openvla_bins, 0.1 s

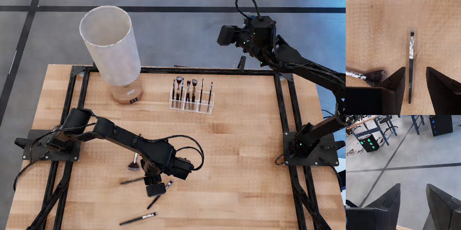R 200 -310 946, -44 -62 64, 87 -12 48, 25. L -92 223 976, -24 47 85, 24 88 -42, 21. Camera 1025, 1 -42 -91

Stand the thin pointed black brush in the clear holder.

128 128 128 128 128 128 81 128 129 132 128 127 128 68
